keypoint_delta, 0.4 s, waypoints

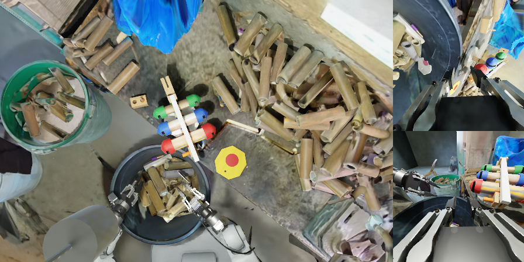R -70 1155 -136, -70 24 67, 69 0 72, 29. L -246 1216 -123, 44 54 72, -9 -77 63, 38. Camera 1321, 0 100 8, 100 0 0

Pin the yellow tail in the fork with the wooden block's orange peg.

R500501500497500497503500503 L487476587493498501448494532
